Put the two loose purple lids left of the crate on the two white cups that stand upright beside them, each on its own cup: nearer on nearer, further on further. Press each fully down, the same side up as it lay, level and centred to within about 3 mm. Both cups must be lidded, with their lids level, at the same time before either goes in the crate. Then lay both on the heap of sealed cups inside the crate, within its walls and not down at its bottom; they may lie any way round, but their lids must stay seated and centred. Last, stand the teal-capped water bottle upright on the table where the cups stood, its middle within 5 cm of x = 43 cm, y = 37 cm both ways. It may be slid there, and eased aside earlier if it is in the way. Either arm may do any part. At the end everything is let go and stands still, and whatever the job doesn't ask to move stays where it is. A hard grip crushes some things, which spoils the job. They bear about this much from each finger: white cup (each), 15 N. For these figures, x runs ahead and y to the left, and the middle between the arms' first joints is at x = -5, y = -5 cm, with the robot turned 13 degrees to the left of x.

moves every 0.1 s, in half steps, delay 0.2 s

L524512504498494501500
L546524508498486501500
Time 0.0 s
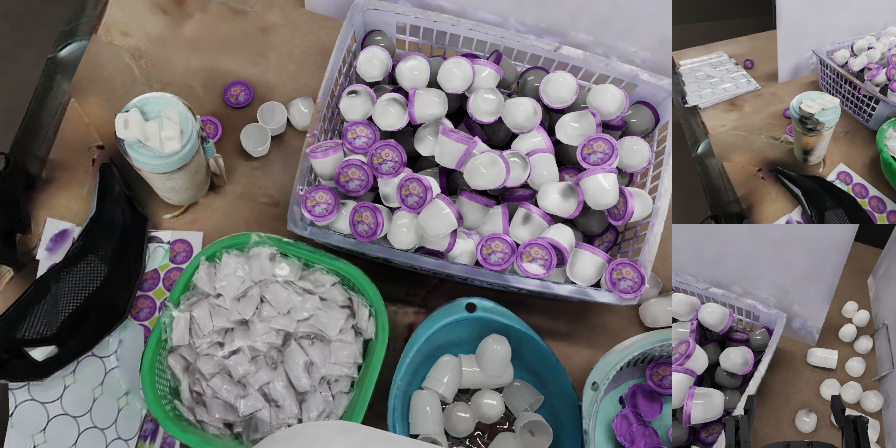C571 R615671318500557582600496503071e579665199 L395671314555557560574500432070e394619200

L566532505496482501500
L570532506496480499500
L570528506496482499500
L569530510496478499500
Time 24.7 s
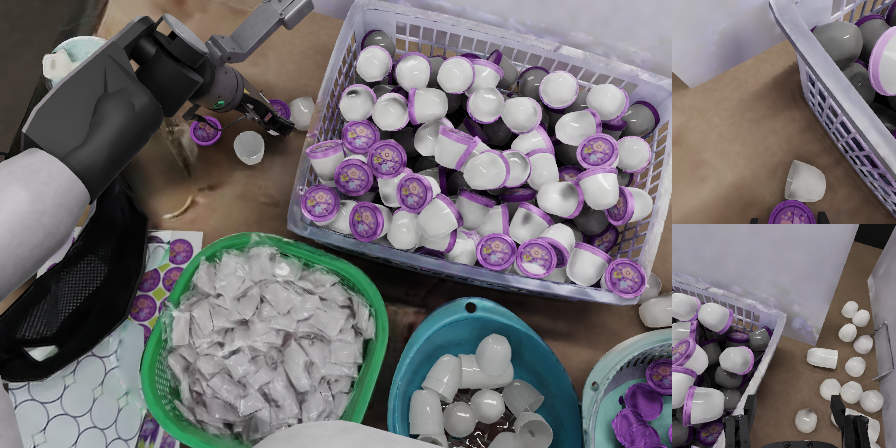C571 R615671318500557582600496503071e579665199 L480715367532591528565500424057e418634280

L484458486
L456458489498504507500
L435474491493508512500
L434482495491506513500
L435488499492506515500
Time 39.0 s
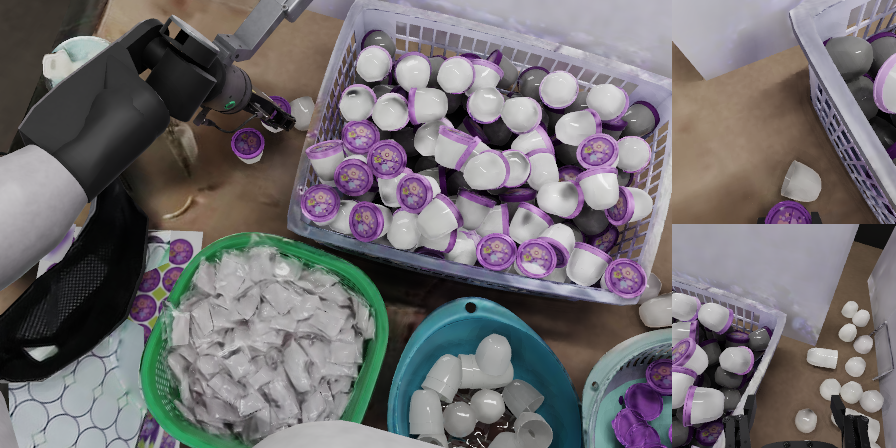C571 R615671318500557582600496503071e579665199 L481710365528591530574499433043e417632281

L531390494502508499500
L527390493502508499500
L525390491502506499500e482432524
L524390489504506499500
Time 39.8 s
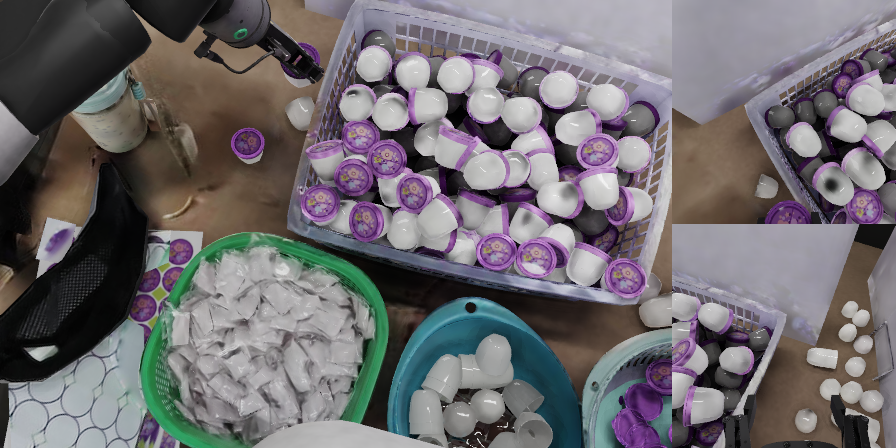C571 R615671318500557582600496503071e579665199 L493669360532591527568498426043e413612288

L528484488502506501500e507466511
L518502491e507468511
L512500497
L514498496501504502500
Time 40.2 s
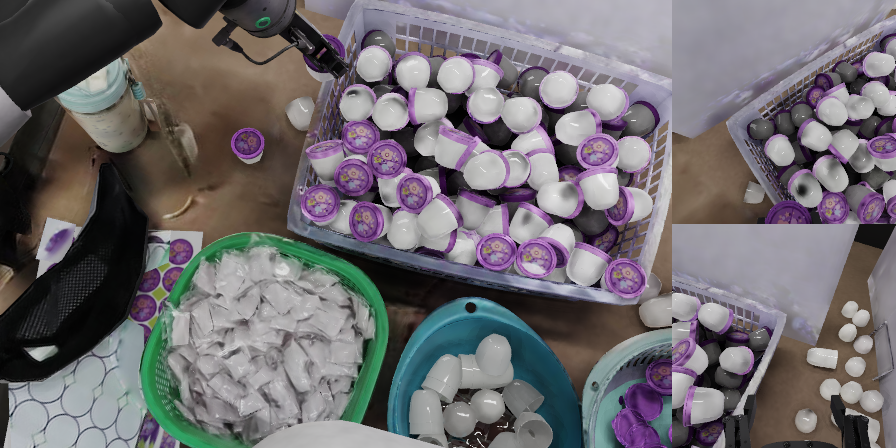C571 R615671318500557582600496503071e579665199 L499662356533591526564499423043e414603290

L515500494
L513500494e505472505
L510502497e504464505
L504498501
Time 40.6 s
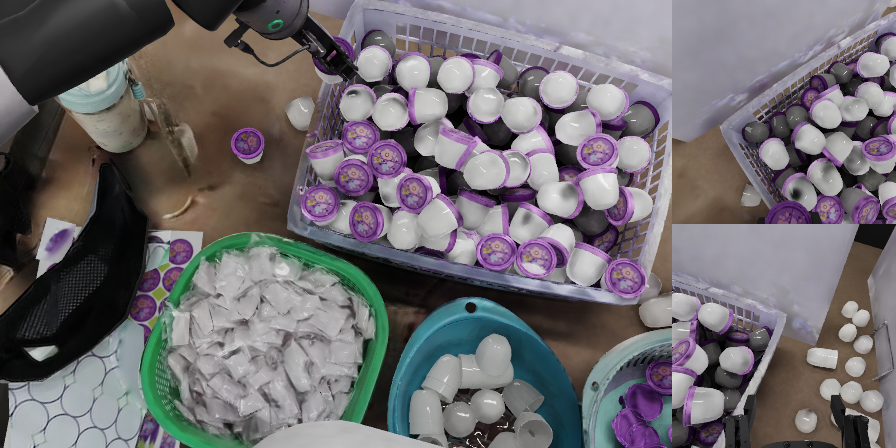C571 R615671318500557582600496503071e579665199 L502662355533591526563499422043e415600292

L504498501
hold
hold
hold
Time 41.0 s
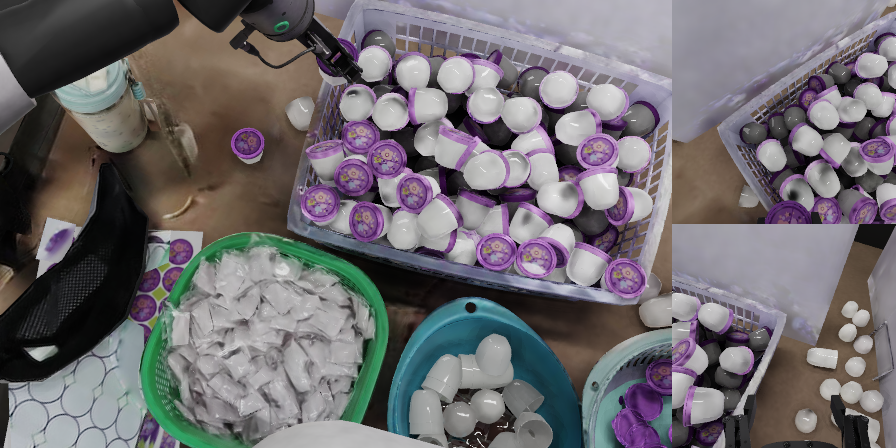C571 R615671318500557582600496503071e579665199 L503662355532591526562500422043e417596293

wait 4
L526498495
L552496492
L573500486
L575504488e551484526
L575506488e552480523
L570506491
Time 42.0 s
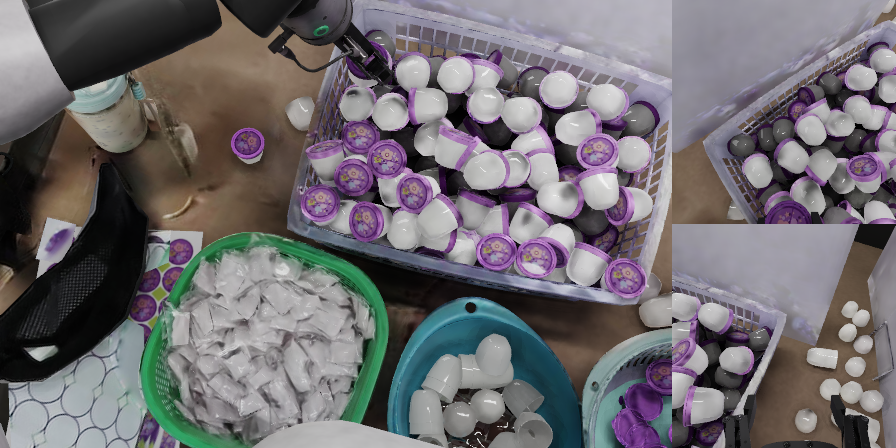C571 R615671318500557582600496503071e579665199 L513662353532591526563500422043e423596296

L572506491502502499500
L573508486
L572516484
L567520486e559494513
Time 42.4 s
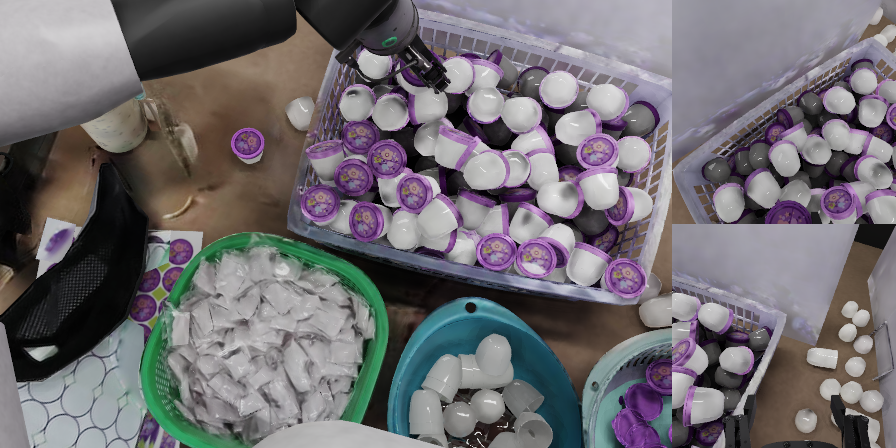C571 R615671318500557582600496503071e579665199 L529663351533591527562500422043e435594301

L557522489e553492511
L536512494
L518518497
L506528500
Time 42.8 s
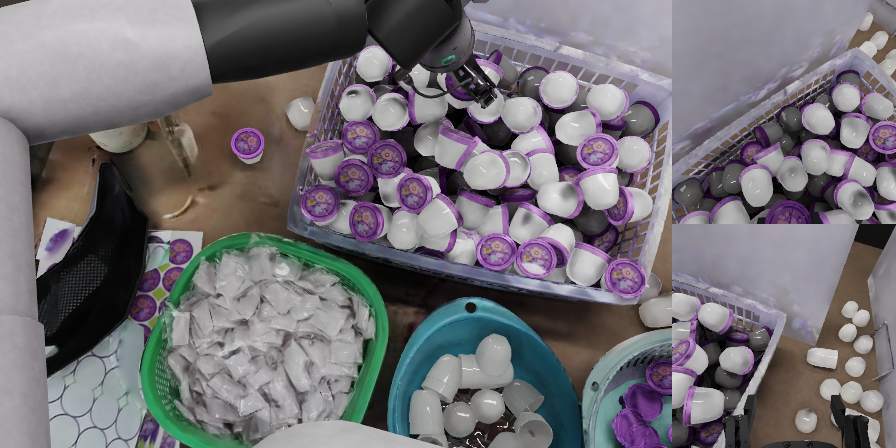C571 R615671318500557582600496503071e579665199 L541666349533591526562500421043e444594303

L501534498
L501528496
L501520496
L501512498e504492501
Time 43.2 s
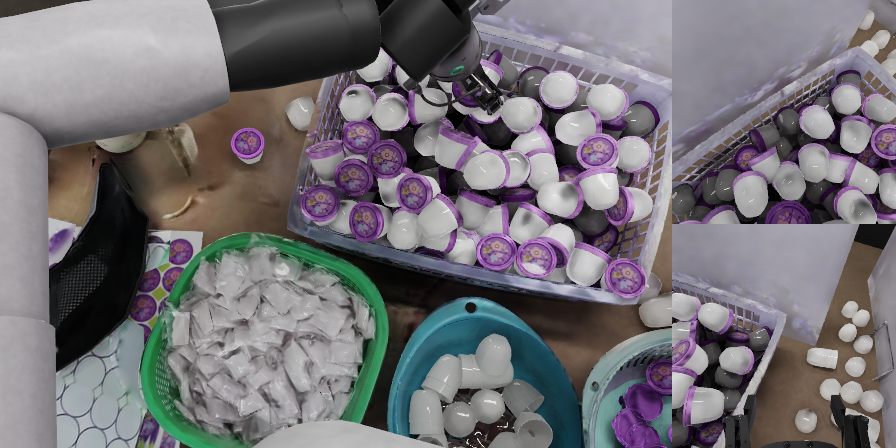C571 R615671318500557582600496503071e579665199 L541671349533591527562500422043e446595303

L501512498e504490501
L500510500
L500512500
L500512500
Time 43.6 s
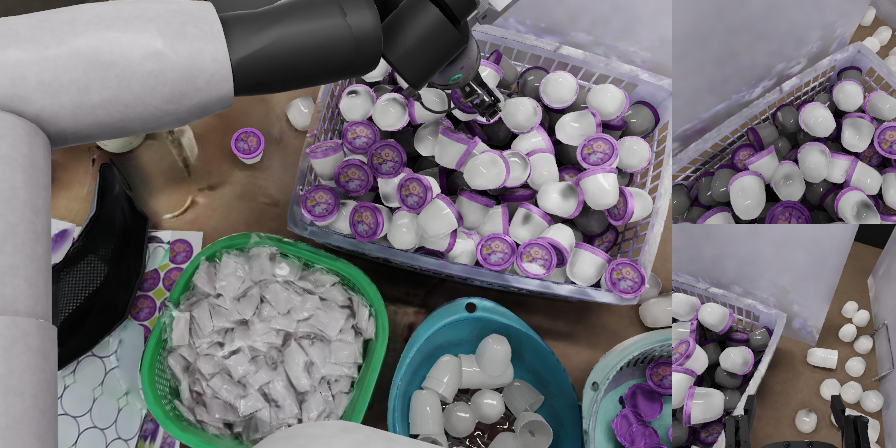C571 R615671318500557582600496503071e579665199 L541673349533591526562500422043e447595303

L499514498
L499510496500500500514
L501504496500500500512
L501502498498500501508
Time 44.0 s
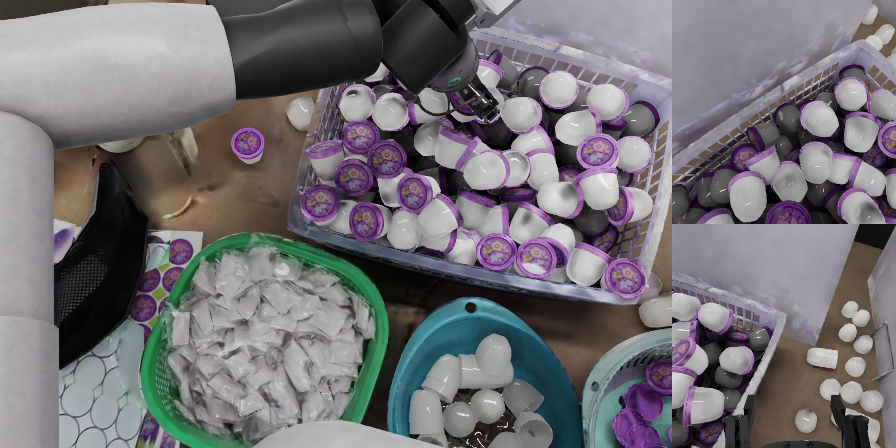C571 R615671318500557582600496503071e579665199 L542675349533591527562500422046e447596303

L501502496
L499502496
hold
hold
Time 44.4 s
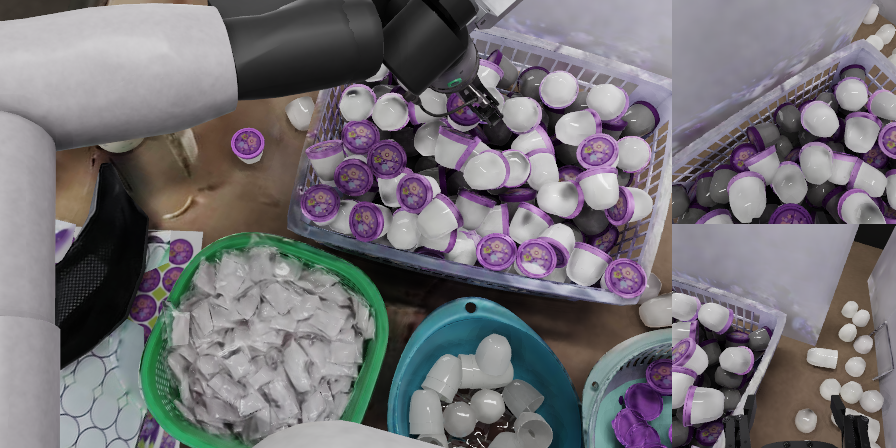C571 R615671318500557582600496503071e579665199 L542675349533591527562500422054e447596303

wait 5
L493474496
L486448494
L463446500
L441462504
L426476504
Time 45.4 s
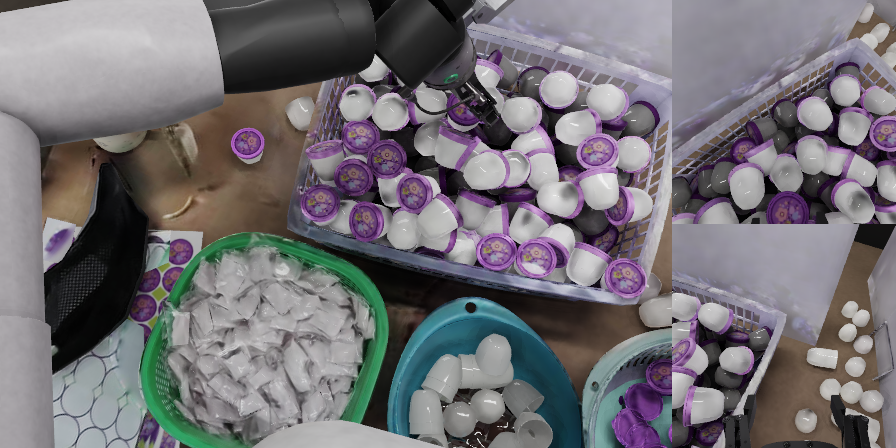C571 R615671318500557582600496503070e579665199 L538668347533591525562500421054e443593302

L453482502
L454492504
L439498504
L421500507502496499500
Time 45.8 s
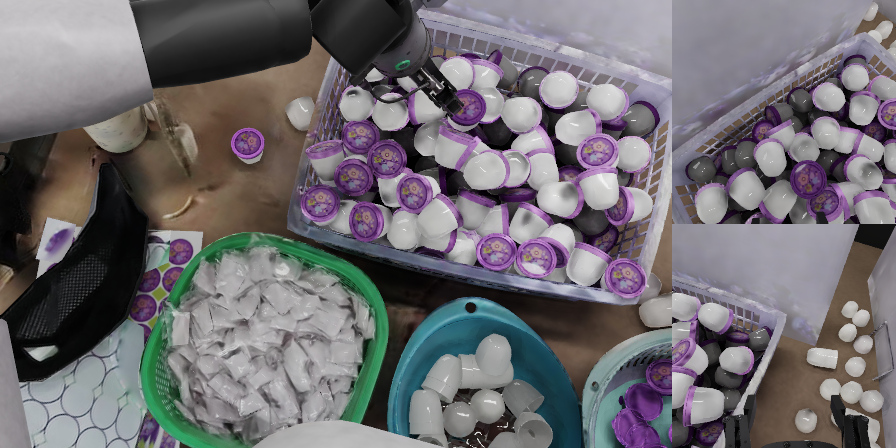C571 R615671318500557582600496503070e579665199 L528666347533591526562499422054e433591300

L445500505
L449502504
L439504506
L422508509
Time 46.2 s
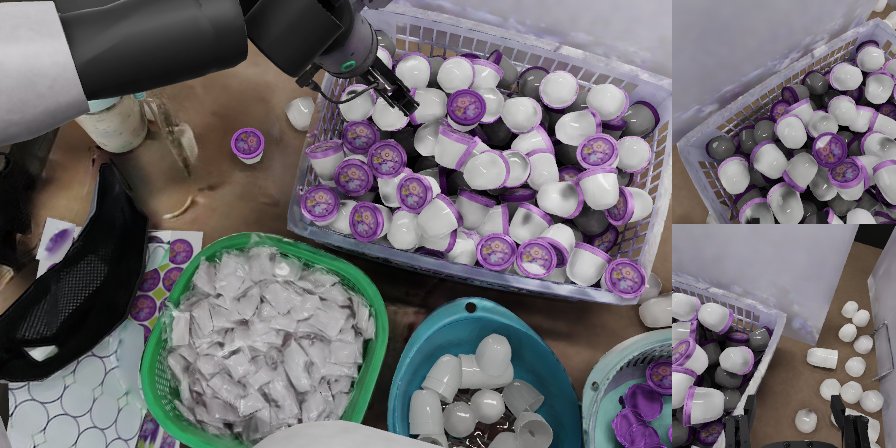C571 R615671318500557582600496503070e579665199 L516666348533591526563499422054e422591296

L445504505
L447510504e467490478
L441514504e464492473
L423518507501496502500
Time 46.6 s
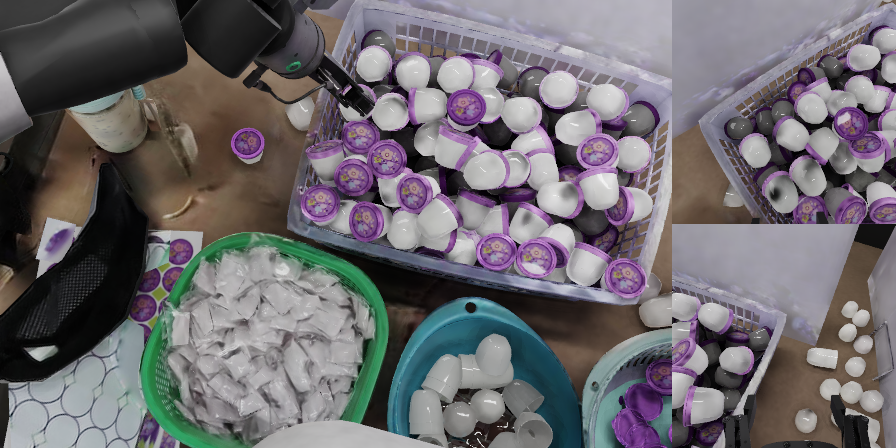C571 R615671318500557582600496503070e579665199 L504667348534591526562499422054e413591291

L449512504
L454518504
L447528502
L430540502
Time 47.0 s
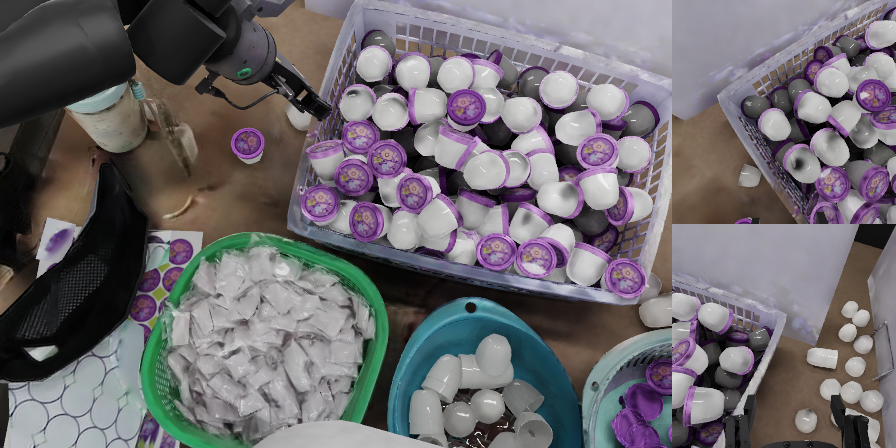C571 R615671318500557582600496503070e579665199 L493670349532591527564500423054e408591286

L454530498
L458534499500496500500
L454542500
L441556497
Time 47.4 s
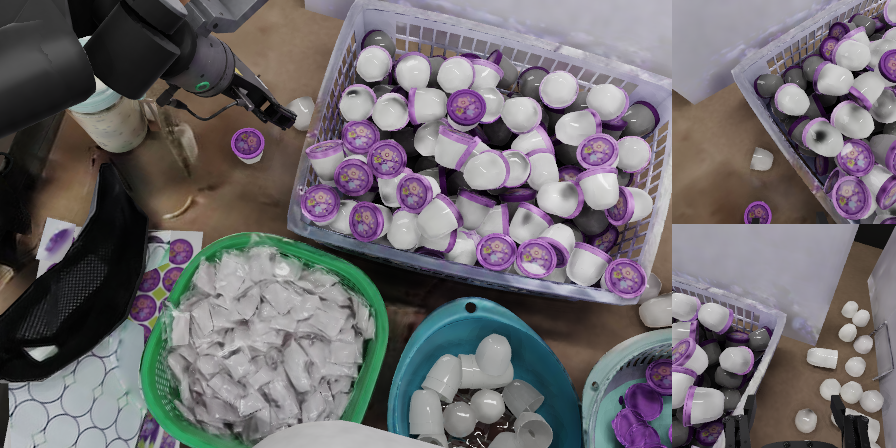C571 R615671318500557582600496503070e579665199 L483676349532591527564500423054e402593281

L458538499
L463542502
L466548505
L461556500
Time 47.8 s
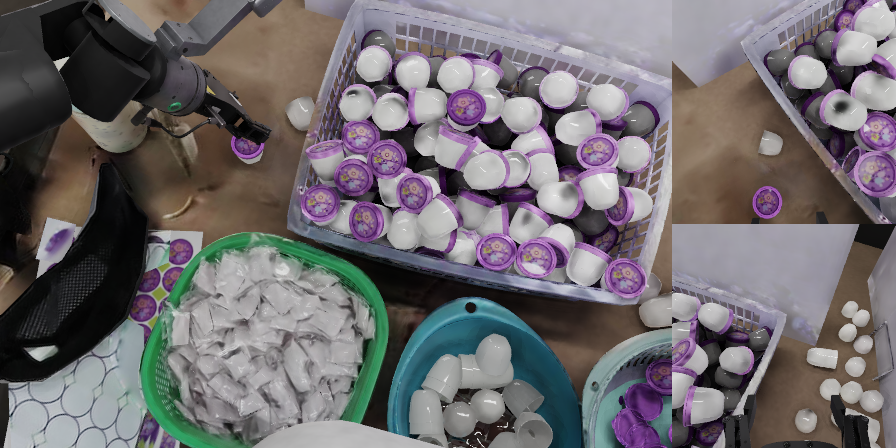C571 R615671318500557582600496503070e579665199 L474685349533590528564500423054e399595278

L467544501
L480528501
L486524504e499516498
L491524506e502518499
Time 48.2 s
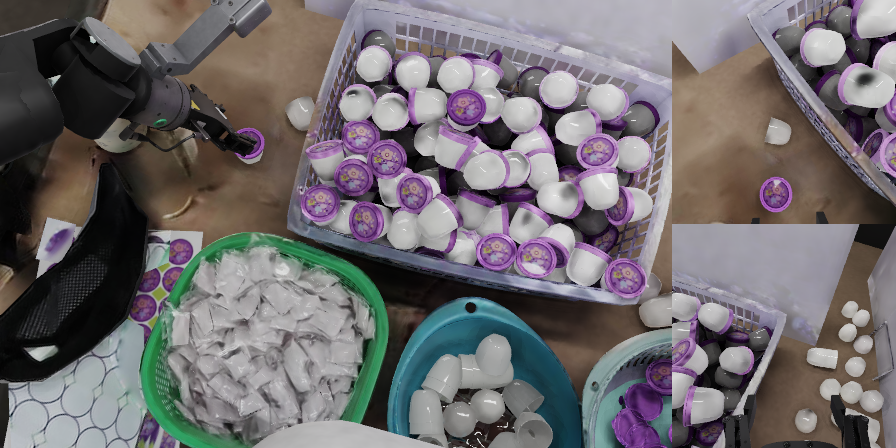C571 R615671318500557582600496503070e579665199 L469694349532591527564500424054e399597278

L493524506
L495520505
L499514504
L497512505
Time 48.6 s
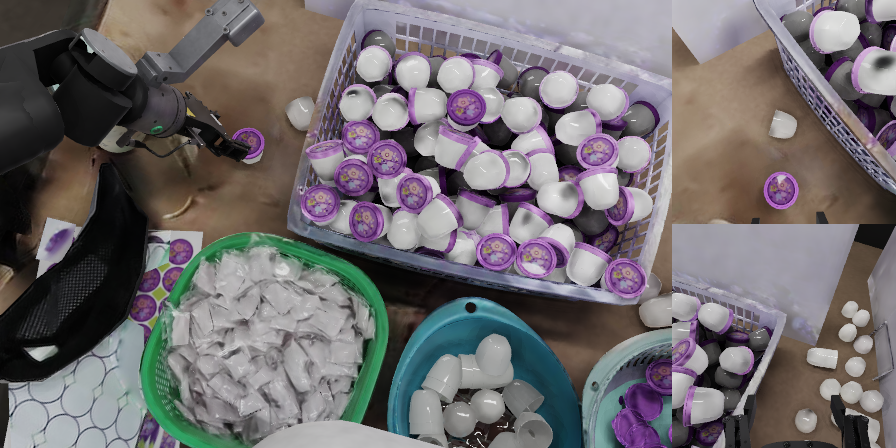C571 R615671318500557582600496503070e579665199 L467698350532591527565500424054e399599278

L497512505500498500500
L497514503
L499514502
L499510504
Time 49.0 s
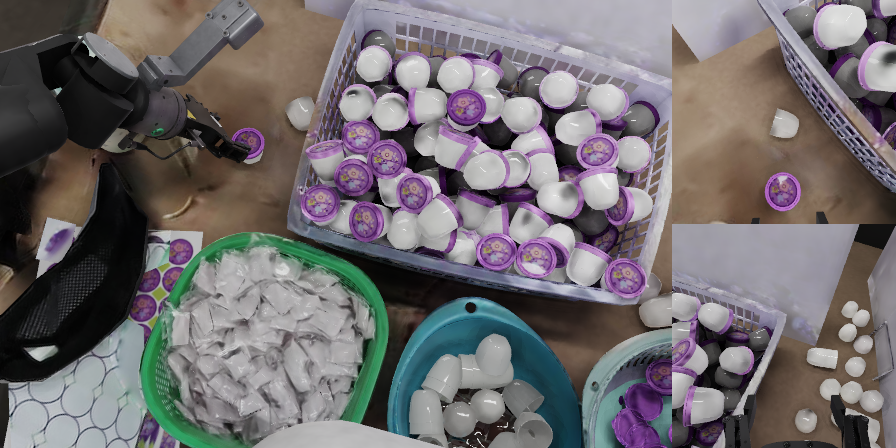C571 R615671318500557582600496503070e579665199 L467700350532591527565499424054e400600278

L499504504
hold
hold
hold
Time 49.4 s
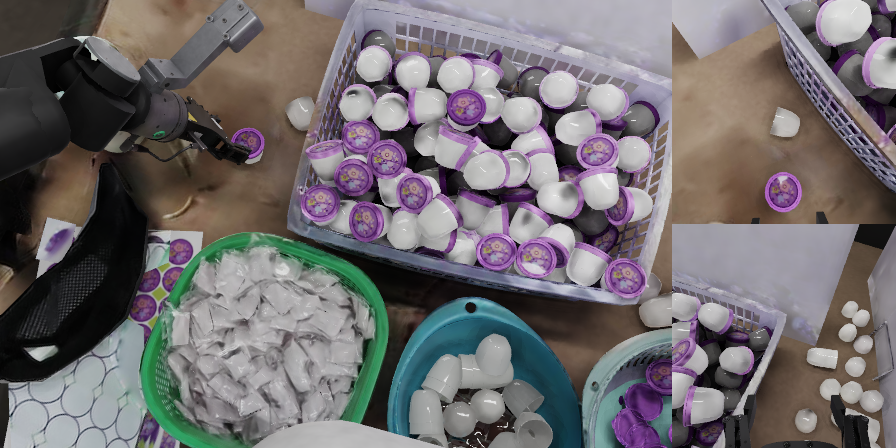C571 R615671318500557582600496503070e579665199 L467701350532591527565499424054e401601279

L507524511
L512540515
L511542509
L509534510
L507530511
L508526506
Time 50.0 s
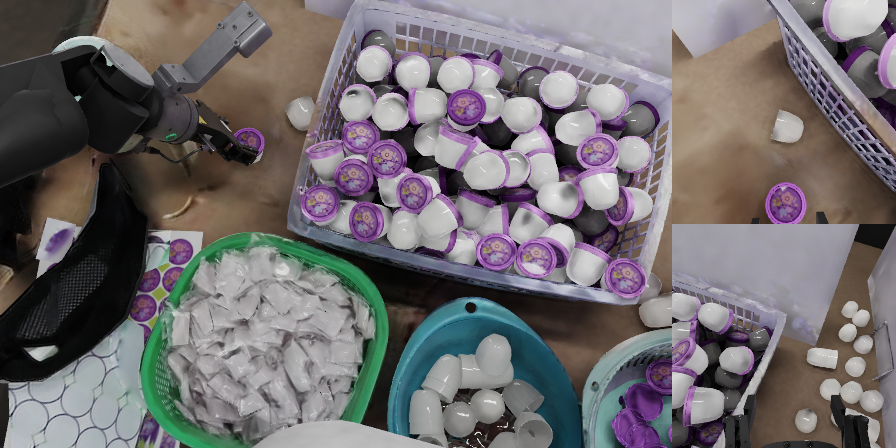C571 R615671318500557582600496503070e579665199 L469708353532591528565500424054e404603282

L505522505
L505516505
L503512503
L502510501
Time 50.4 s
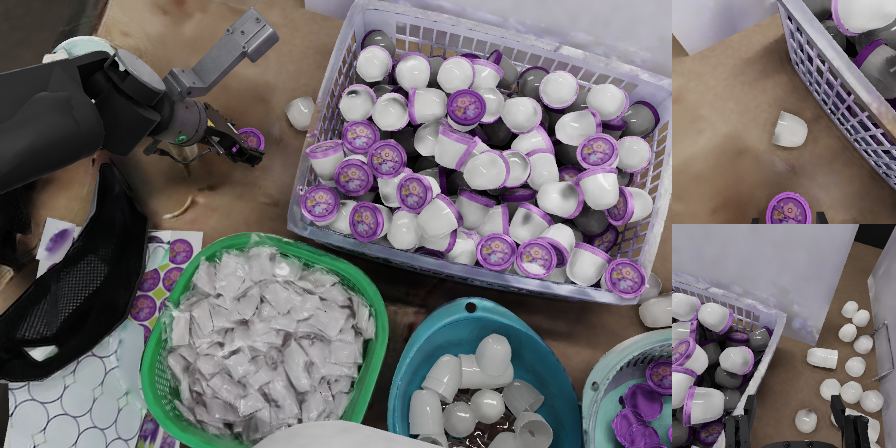C571 R615671318500557582600496503070e579665199 L470712354532591528565500424054e407605284

L504510501
L505512503
L505512503
L502508501
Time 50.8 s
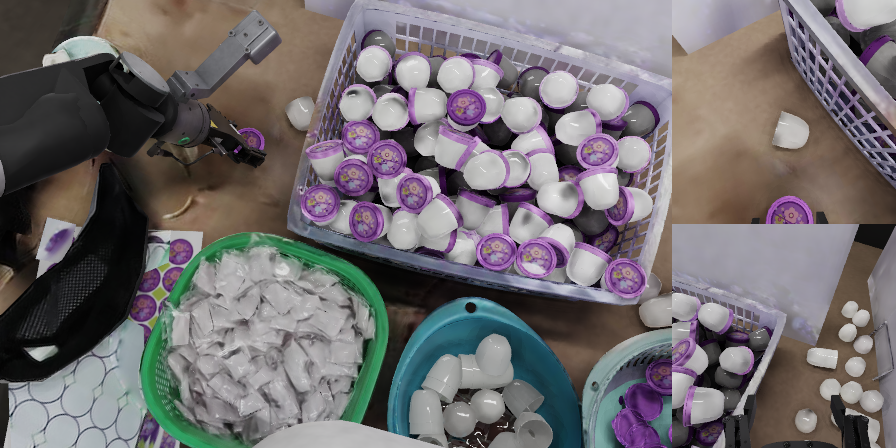C571 R615671318500557582600496503070e579665199 L471714355532591528565500424054e408606285

L502504501500500500495
L501502502500500500495e497510497
L500502500500500500490e496508495
L500500500500500500490
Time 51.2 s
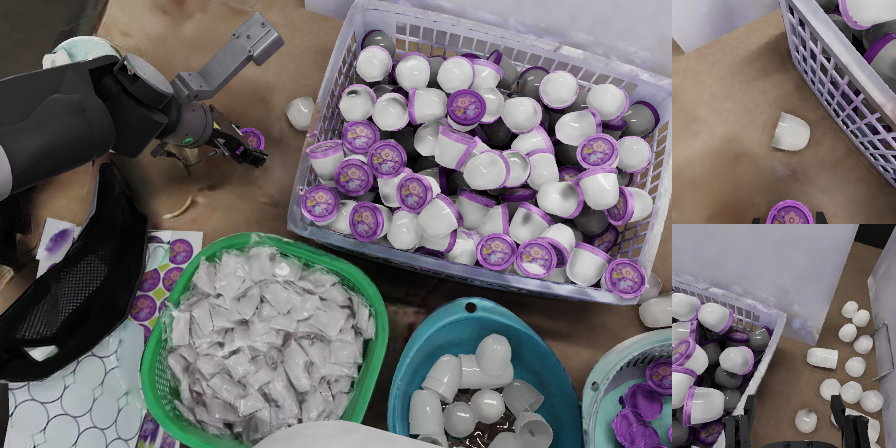C571 R615671318500557582600496503070e579665199 L471715355532591528565500424051e409607286

L498500501500500500490
L498498501500500500490
L500498500500500500495
L500500500500500500495
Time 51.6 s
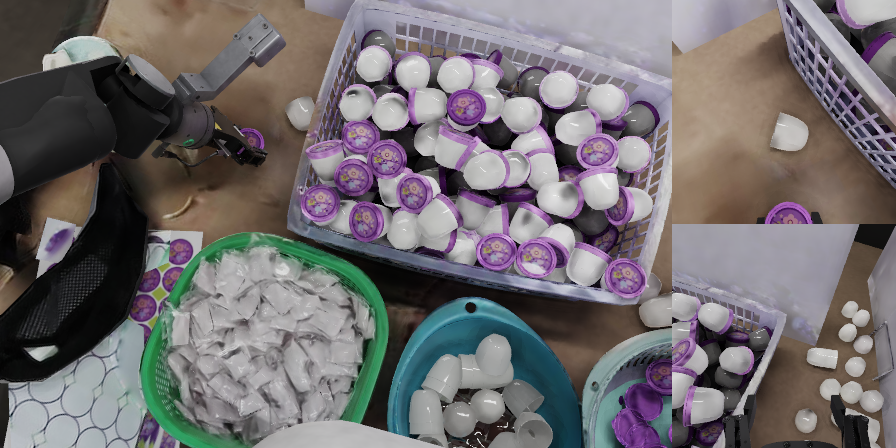C571 R615671318500557582600496503070e579665199 L471716355532591527565500424044e409608285

L500500500500500500495
L500500500500500500505
L502474499
L501448498
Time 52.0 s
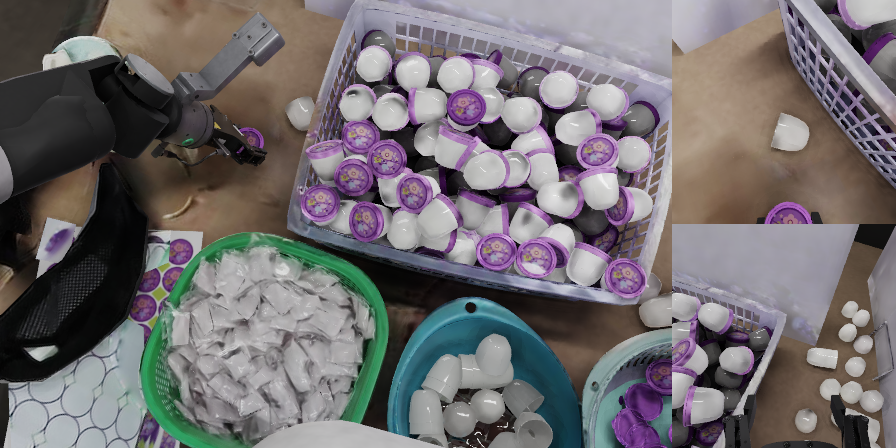C571 R615671318500557582600496503070e579665199 L471715355532591528565500424044e408607285

L517414493502502499500
L529396486502506499500
L542386478503508497500
L543386476503508497500e475482476
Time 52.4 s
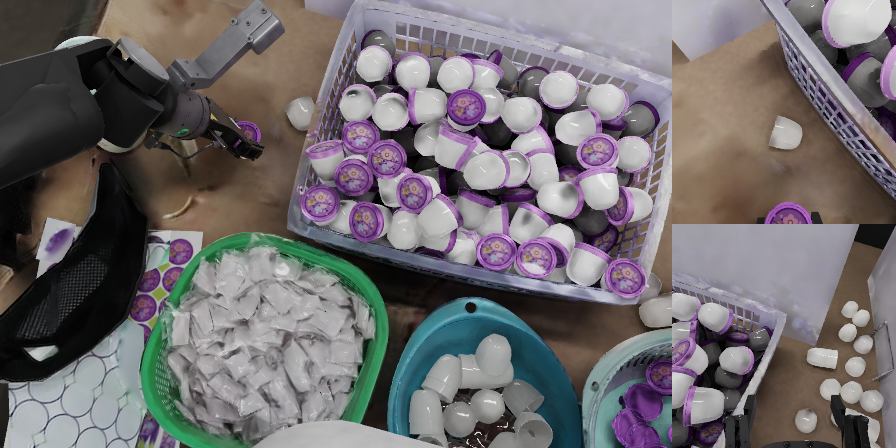C571 R615671318500557582600496503070e579665199 L472705353531591526565500424044e405604283

L545386473501510498500e480488481
L545388475501510498500
L550394470502510499500
L556394470504510499500
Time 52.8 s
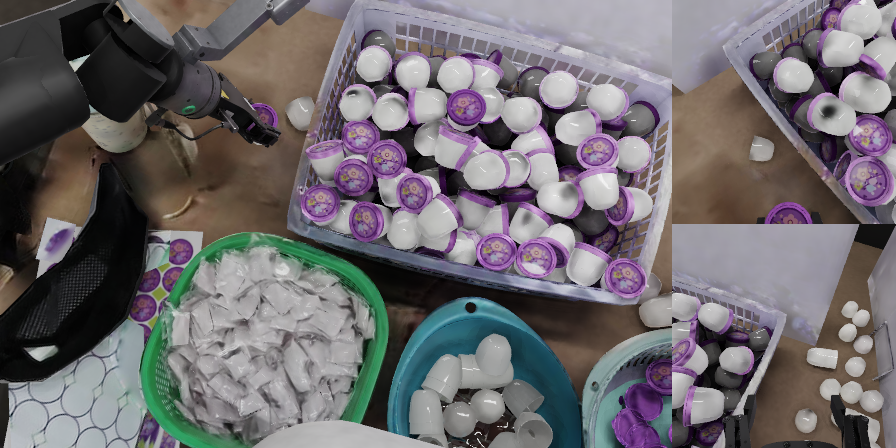C571 R615671318500557582600496503070e579665199 L480683347533591524560500420044e401599279

L553412475503508497500
L547428483504506499500
L526460491
L514482498
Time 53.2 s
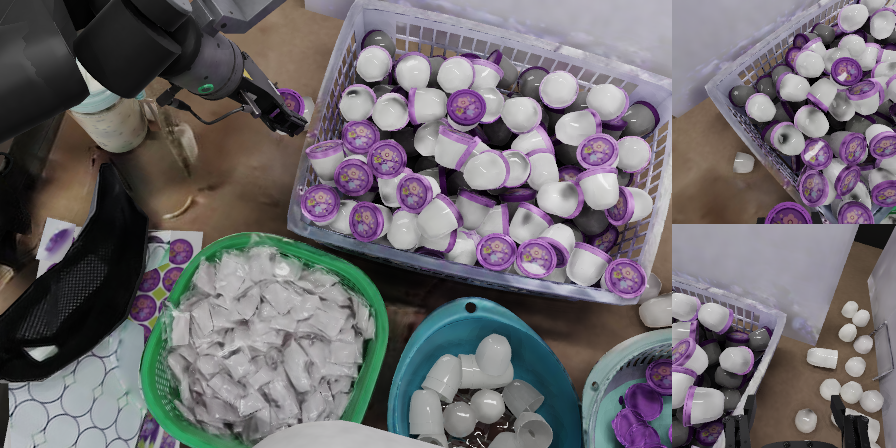C571 R615671318500557582600496503070e579665199 L489665341535591523556500417044e401595280

hold
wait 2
L528498495
L553496490
L571500485
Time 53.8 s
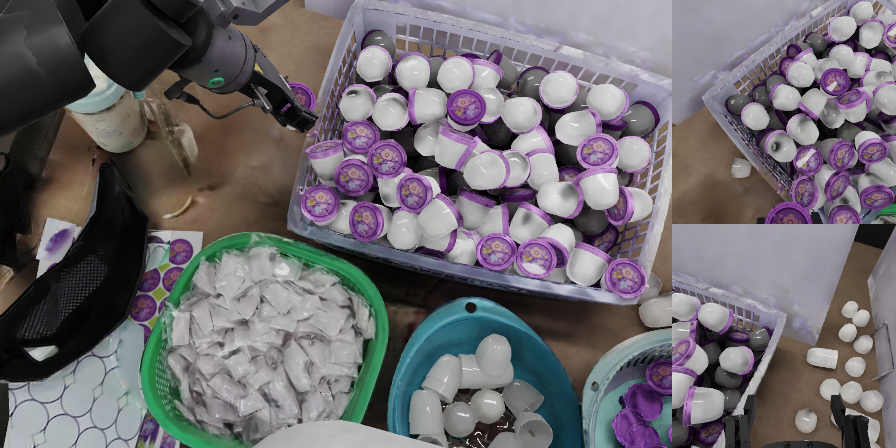C571 R615671318500557582600496503070e579665199 L492662341535591524555501417044e402595281

L574506484
L573508486e548488539
L573508486e552484538
L572508489
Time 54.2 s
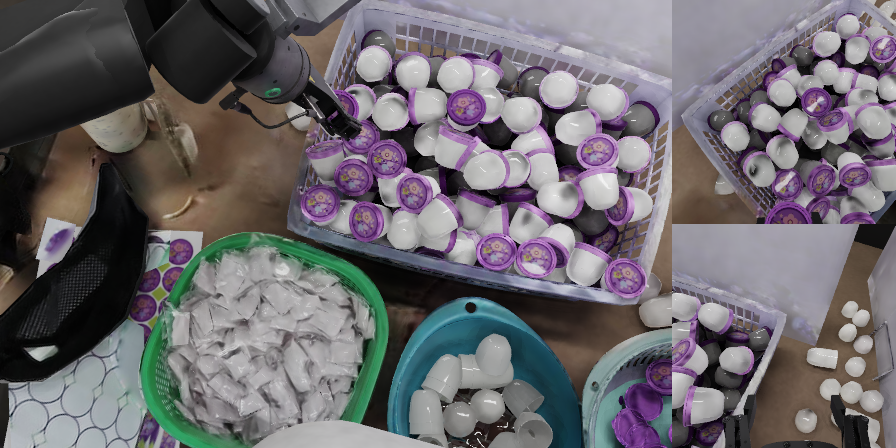C571 R615671318500557582600496503070e579665199 L507662337535591523555500417044e411595289

L573506488
L572514489
L565520488
L555522487
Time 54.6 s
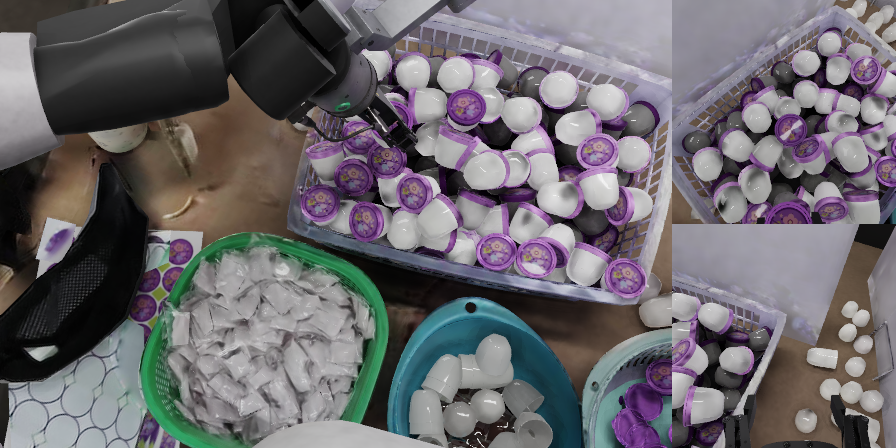C571 R615671318500557582600496503070e579665199 L519663336535591524555501416044e420593295

L535516491
L516522498
L504530501e507500502
L502532499e505500503
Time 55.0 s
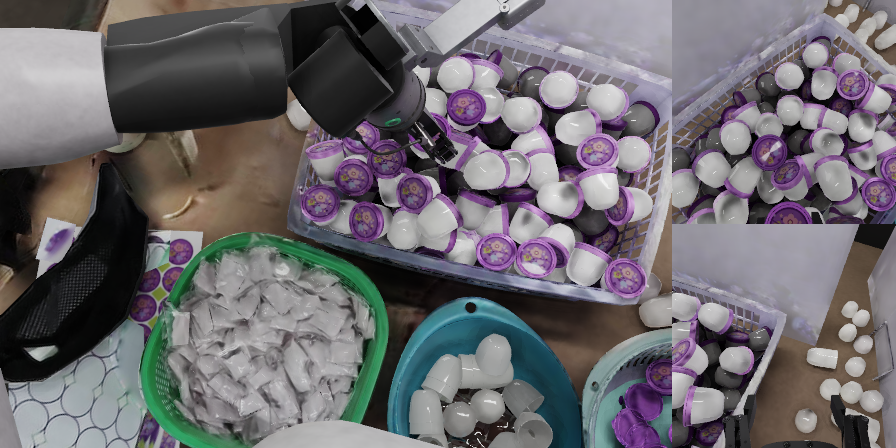C571 R615671318500557582600496503070e579665199 L528667334535590524555501416044e428594299

L500524500
L502518501
L501514498
L501510498
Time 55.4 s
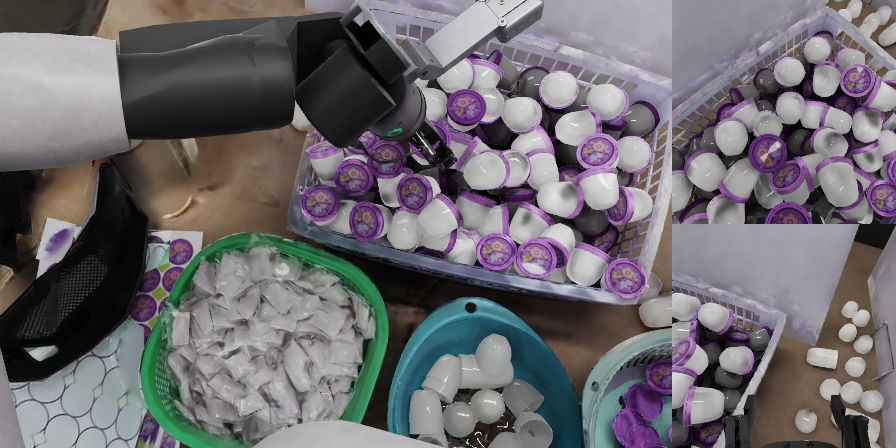C571 R615671318500557582600496503070e579665199 L529672334535591524555501416044e430595299

L500510500
L500514500
L500516500
L500514500
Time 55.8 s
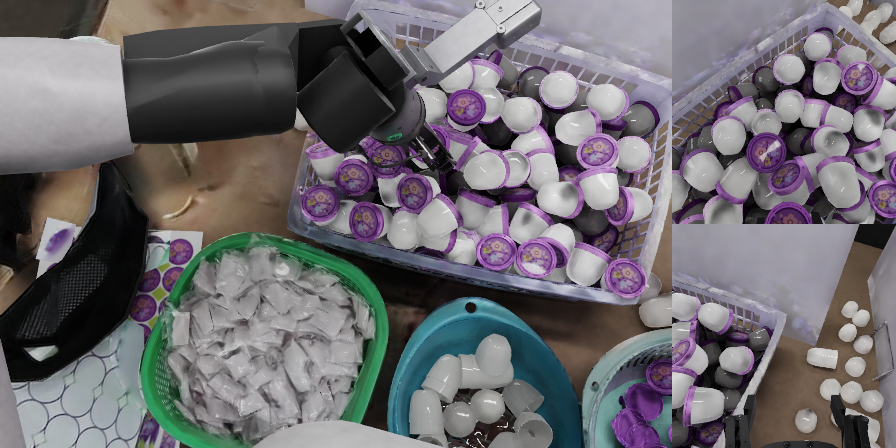C571 R615671318500557582600496503070e579665199 L529673334535591524555501416044e430596299

L502510499498500499514
L501508498498500499511
L502502499499500498507
hold
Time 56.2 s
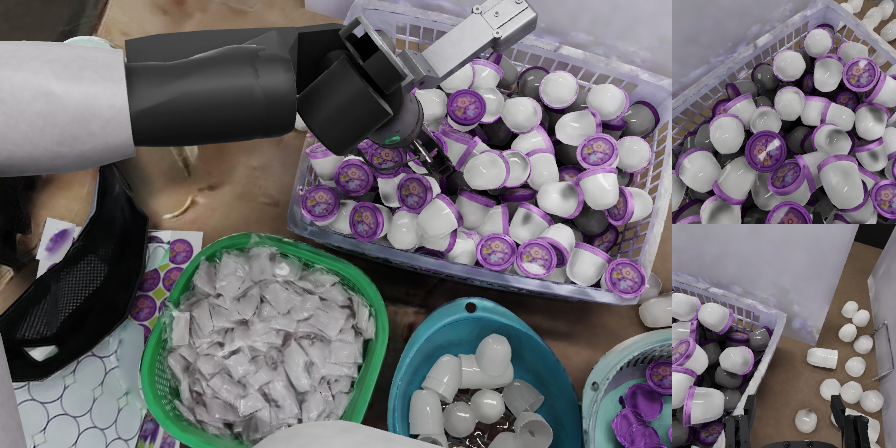C571 R615671318500557582600496503070e579665199 L529675333535591523554500416055e430597299

hold
hold
hold
L493476498500498500516
L486452495500498500516
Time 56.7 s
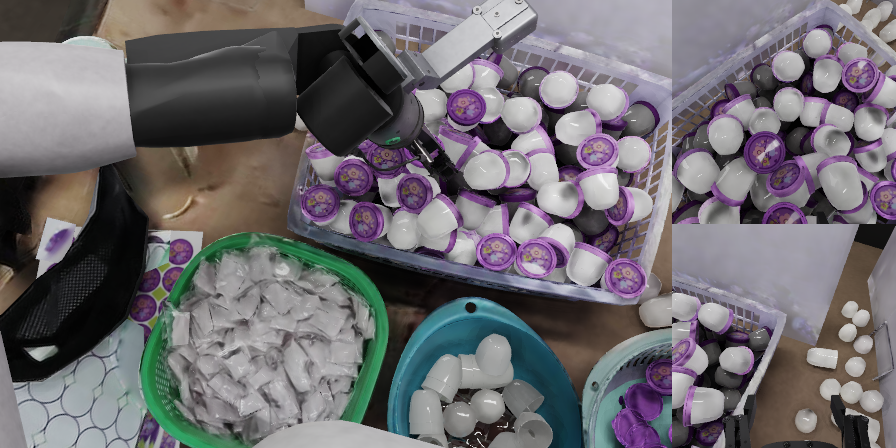C571 R615671318500557582600496503070e579665199 L529675333536591523554500416055e429597299

L463450502503500497511
L439466506505500496500
L425480506503498497500
L426490502503498495500
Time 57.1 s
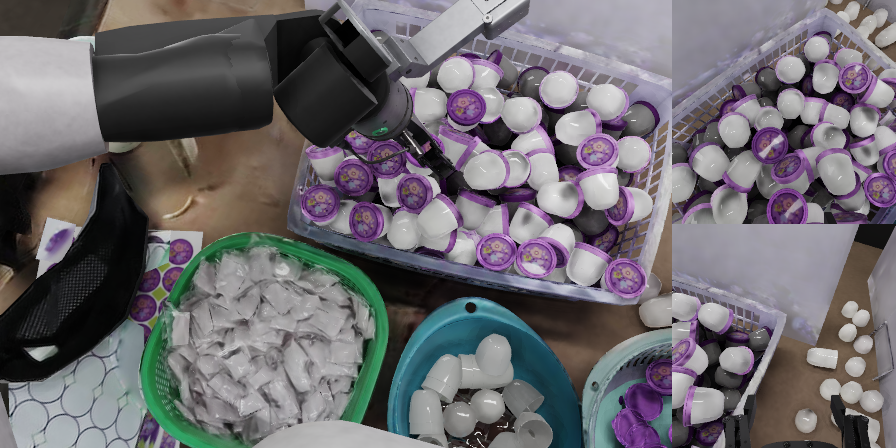C571 R615671318500557582600496503070e579665199 L522668333537590524555500417069e422594296

L424498502
L423506500503498497500
L448506500
L449510495499498498500
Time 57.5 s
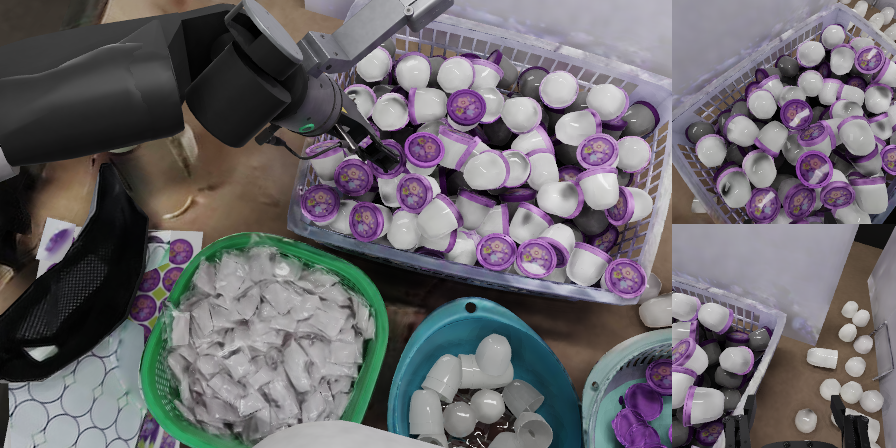C571 R615671318500557582600496503070e579665199 L508667334539588527556501417069e409594288

L441512495501498496500
L422516496
L449512495501498498500
L451512497
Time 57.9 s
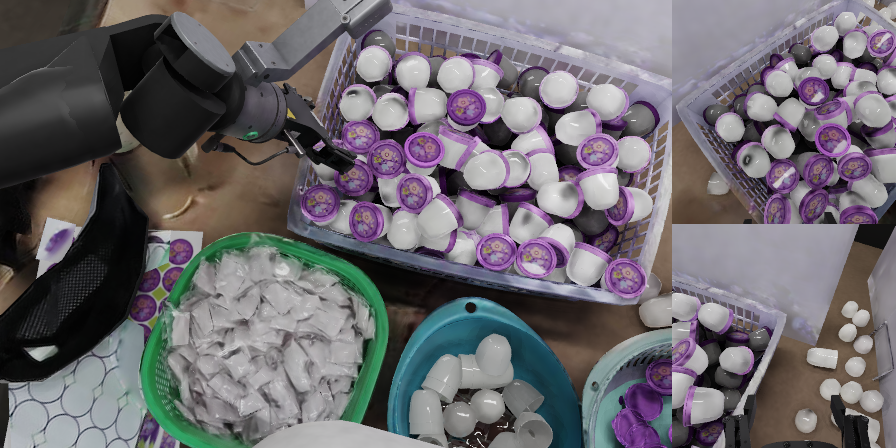C571 R615671318500557582600496503070e579665199 L498668334541587528557500418069e401594280

L442516491501500496500
L424522494501496496500
L448516493
L452516492501498498500
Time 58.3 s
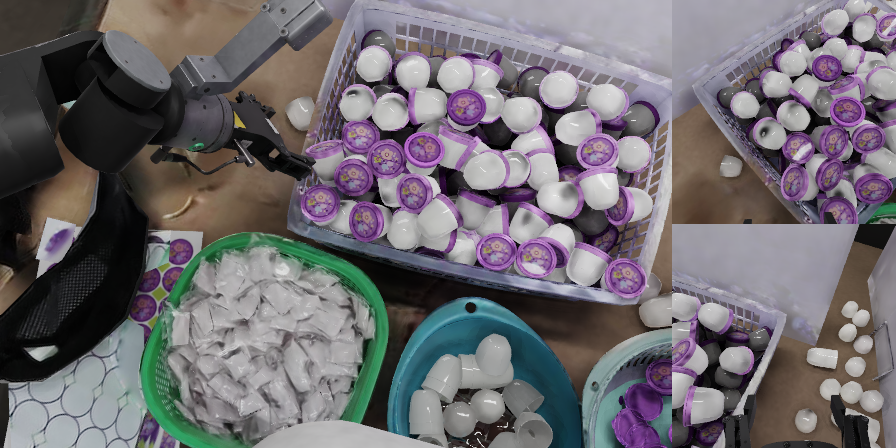C571 R615671318500557582600496503070e579665199 L485671334543585530557501418069e393595269

L444516492
L423524492501496498500
L451516495
L449518495501496498500
